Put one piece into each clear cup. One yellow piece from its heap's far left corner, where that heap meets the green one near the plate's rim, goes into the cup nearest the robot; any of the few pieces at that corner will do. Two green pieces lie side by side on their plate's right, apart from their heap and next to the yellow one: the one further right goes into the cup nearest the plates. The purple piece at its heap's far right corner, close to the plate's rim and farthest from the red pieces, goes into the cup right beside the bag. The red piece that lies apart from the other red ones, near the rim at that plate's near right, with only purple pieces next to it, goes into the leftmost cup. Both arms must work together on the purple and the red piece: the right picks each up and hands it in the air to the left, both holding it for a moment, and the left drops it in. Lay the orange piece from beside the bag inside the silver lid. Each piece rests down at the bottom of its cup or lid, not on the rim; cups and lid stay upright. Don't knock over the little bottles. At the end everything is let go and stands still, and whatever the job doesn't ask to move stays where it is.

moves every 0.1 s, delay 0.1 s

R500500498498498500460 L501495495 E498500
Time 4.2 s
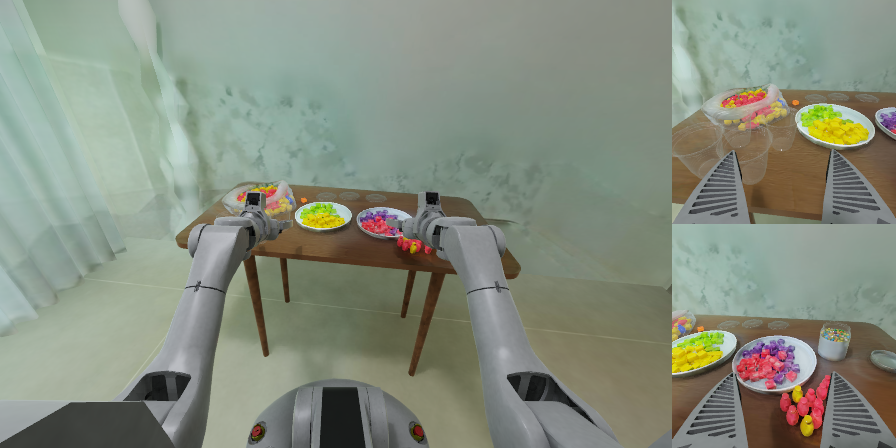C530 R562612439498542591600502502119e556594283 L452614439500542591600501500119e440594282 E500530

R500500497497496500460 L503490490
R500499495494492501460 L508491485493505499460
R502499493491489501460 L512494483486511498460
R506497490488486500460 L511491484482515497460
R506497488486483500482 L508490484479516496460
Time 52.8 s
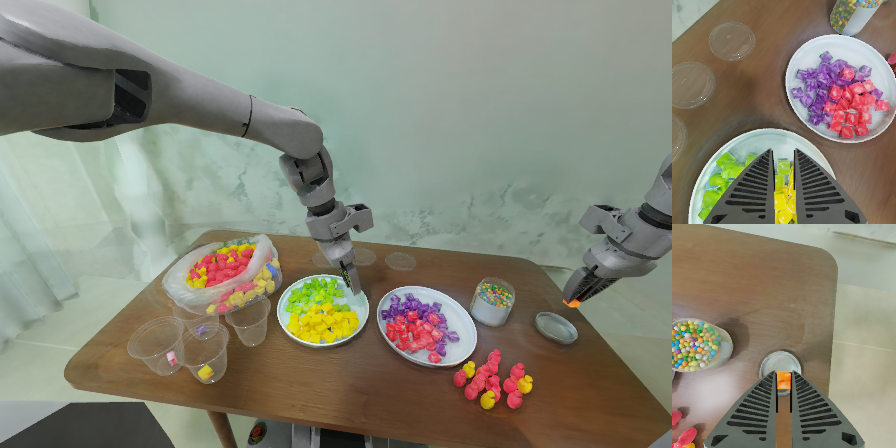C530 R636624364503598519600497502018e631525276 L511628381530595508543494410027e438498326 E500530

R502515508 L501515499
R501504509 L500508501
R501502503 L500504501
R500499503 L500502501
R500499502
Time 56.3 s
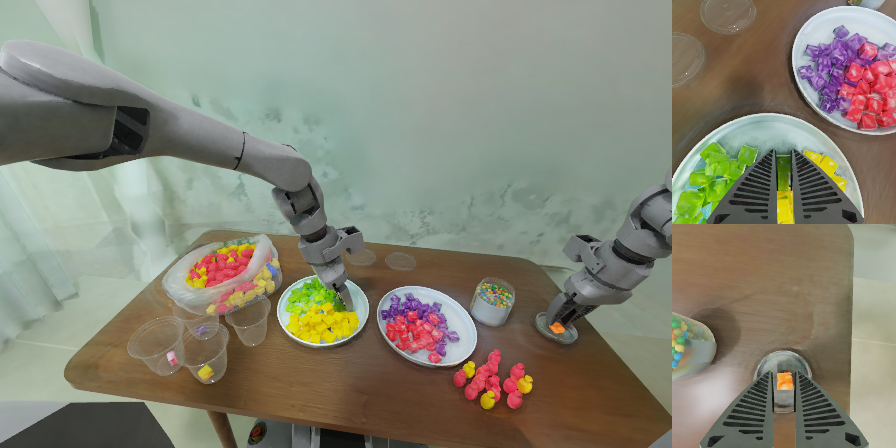C530 R636636366503598521600496501029e631522277 L508639379531595509545494411019e435505328 E500530

L500499501500500500505e497502500
hold
L498502499
L499502499
hold
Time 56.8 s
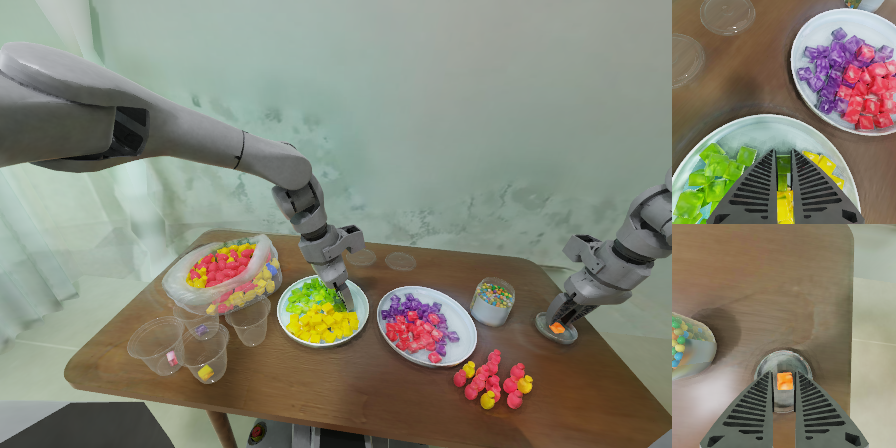C530 R636636366503598521600496500029e631522277 L509639379531595509546494411019e435505328 E500530

hold
R500498500 L500494500
R500496500 L500487500500500501500
R500492499 L493476498499500503500
R500490498 L487469495499499504500
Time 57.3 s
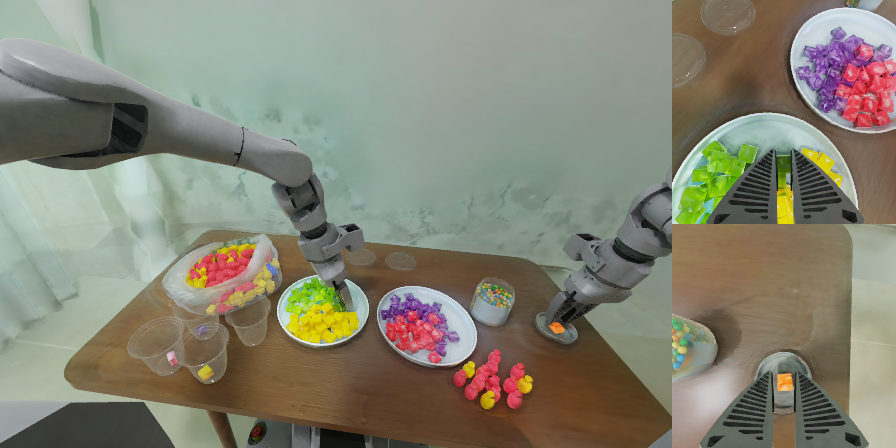C530 R636635367503598521600496500029e631522277 L507636379529595509546494411019e434503327 E500530

R500487498 L472465490498499506500
R500485498 L459465486498500507500
R500481499 L452464484498499507500e473474482
R500478499 L450464483498499507500e472475480
R500476499 L447470482498499507500
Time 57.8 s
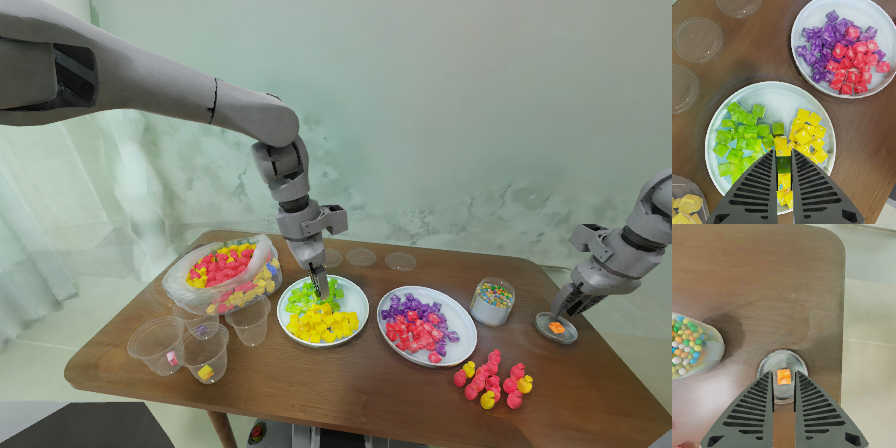C530 R636628366503598521600496500029e631521276 L490621372518598505547496412019e427492321 E500530

R499476500 L444475482499499508500
R499478501e500488499 L444483482499499508500
R499480501e500487499 L445489482499500507500
R501481503 L453495484499500506500e486484481
R500484503 L462497486499499505500e492483484
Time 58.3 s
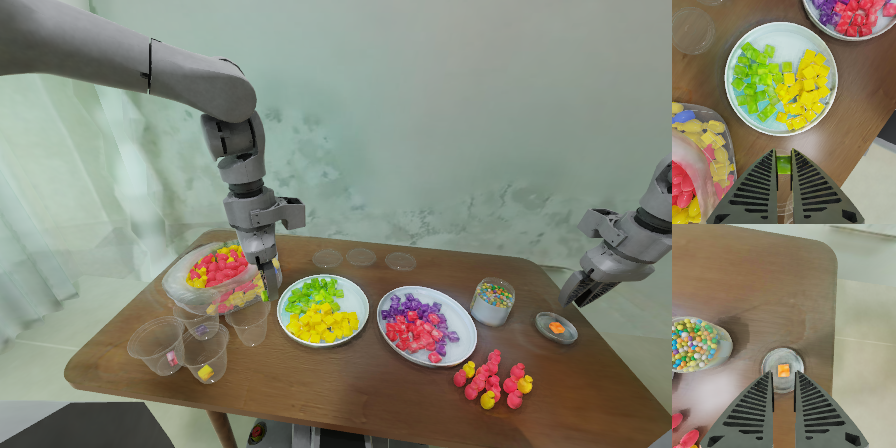C530 R636618365504598521600496500029e631517275 L462614361504600501548499412019e416484312 E500530

R500491499 L478494495
R501493499 L486495498501500501500
R501496499 L494497499e502492495
L499498499e505493498
L505496501
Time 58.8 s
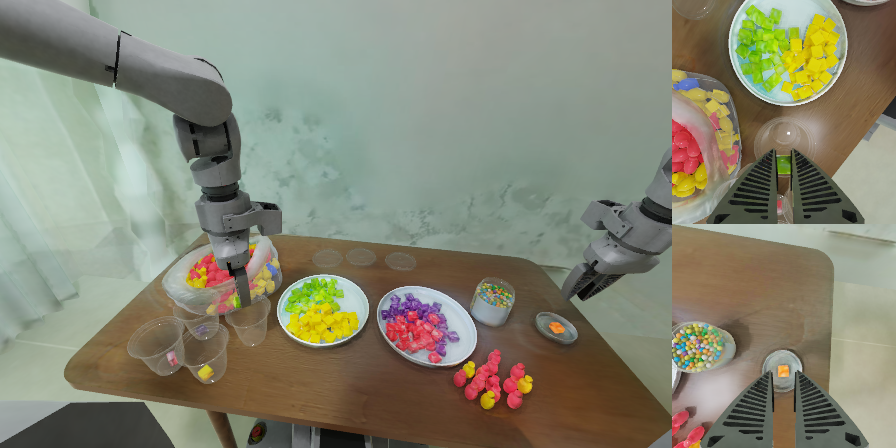C530 R637611363503598521600496501029e633512272 L453609355499600501549501413019e415475304 E500530

L504498500
L504499500
L504499500
L502499500
hold
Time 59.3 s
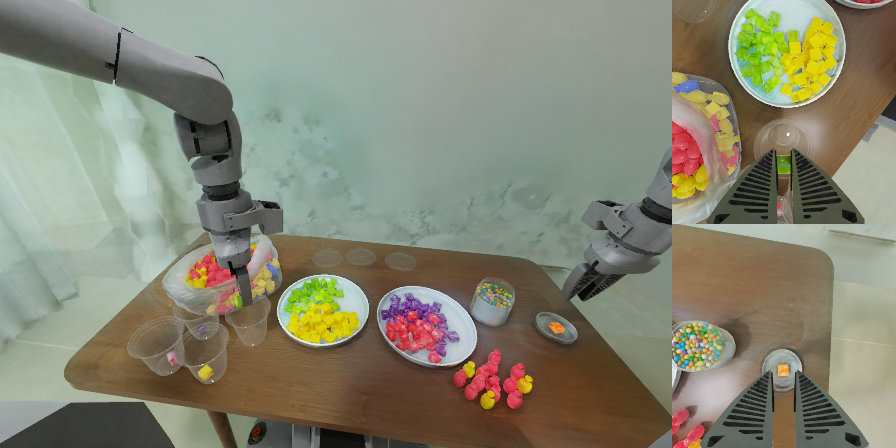C530 R637611363503598521600496501029e633512272 L454609355500600501549501413019e416475304 E500530

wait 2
L501508499
L502516499
L502528497
L501535496e508513514
L500536496e509513514
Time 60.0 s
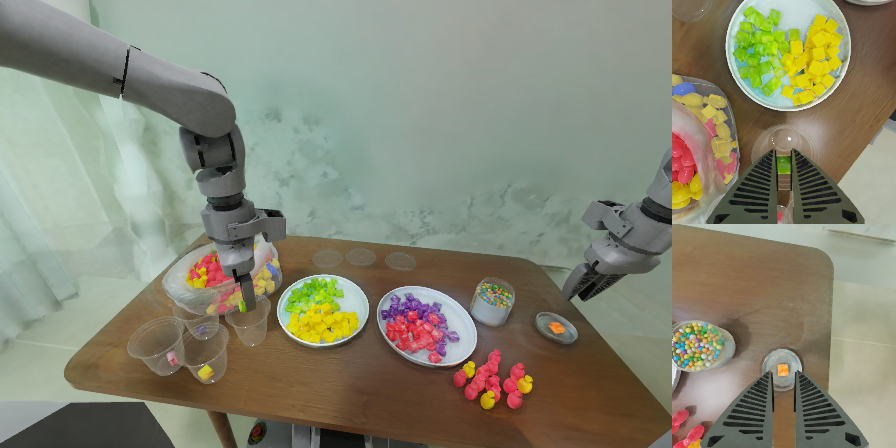C530 R637611363503598521600496501029e633512272 L454618355500600501549501413019e416478307 E500530

L501531499
L500526499
L499522497
L499513498499500500514
L498506499499500500509
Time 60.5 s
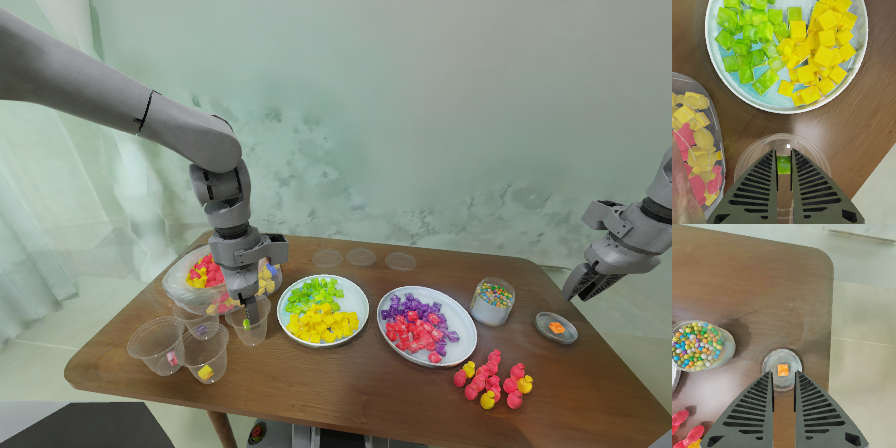C530 R637611363503598521600496501029e633512272 L455628354501600501549500413021e418483311 E500530

L498502500500500501506
L497502501
L498502499
L498502498
L498501499
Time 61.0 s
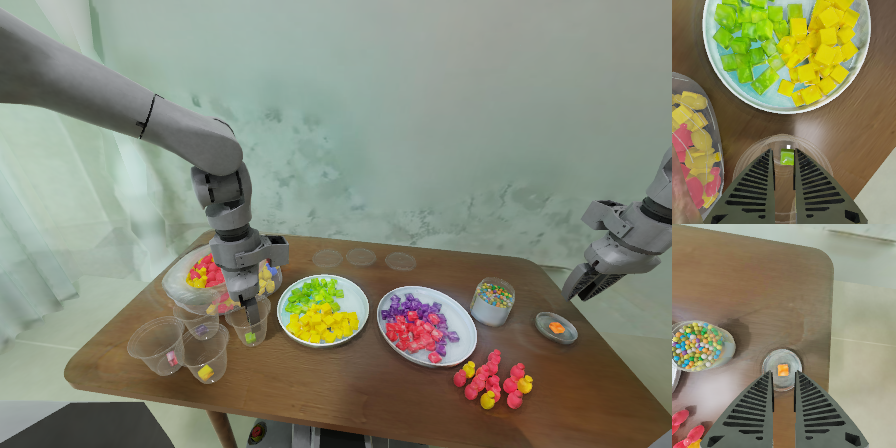C530 R637611363503598521600496501029e633512272 L455629355500600501549501413027e419483311 E500530

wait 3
L499495500
L499489500
L500477501
L501468501
L502457502
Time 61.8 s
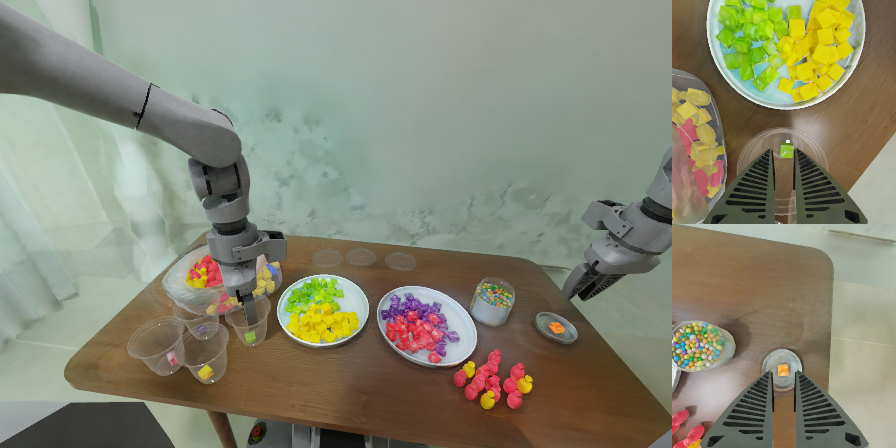C530 R637611363503598521600496501029e633512272 L454624354499600500549500413027e419480309 E500530

L501450501
L501453502
L500460503
L500472504e507479486
L500480504e510482489
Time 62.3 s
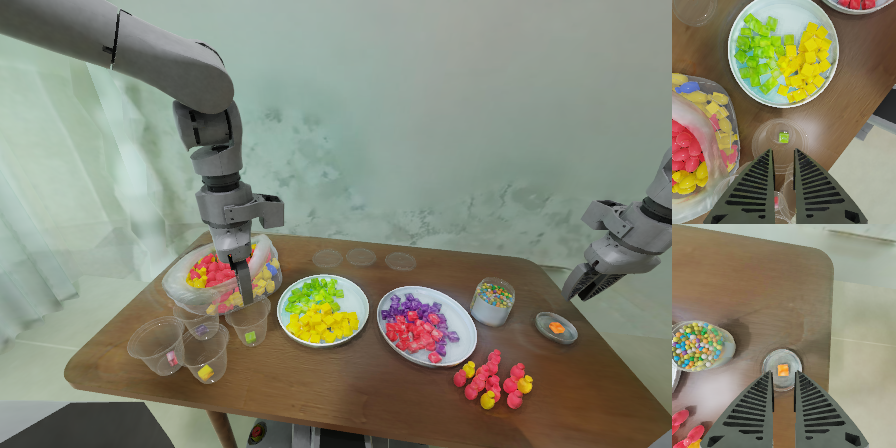C530 R637611363503598521600496501029e633512272 L454604354500600500549500413027e418471302 E500530

L503488504
L503494503
L502498500
L502498500
L502499501
